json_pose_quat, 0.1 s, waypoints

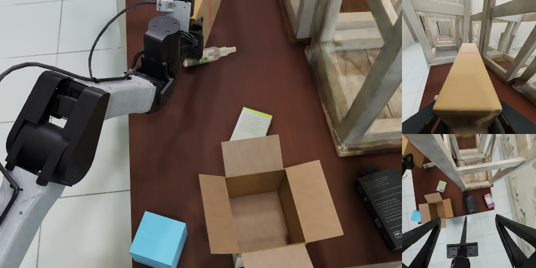R 278 -360 496, 48 0 -88, -1 -100 0, 98. L 666 41 205, 95 -25 -19, -24 -97 6, 46. Camera 0 -4 850, 51 2 -86, 1 -100 -1
{"right": {"position": [0.278, -0.360, 0.496], "rotation": [0.001, 0.969, -0.003, 0.247], "gripper": 0.098}, "left": {"position": [0.666, 0.041, 0.205], "rotation": [0.102, 0.767, -0.073, 0.630], "gripper": 0.046}}

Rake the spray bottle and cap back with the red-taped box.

{"left": {"position": [0.682, 0.038, 0.180], "rotation": [0.095, 0.783, -0.093, 0.607], "gripper": 0.000}}
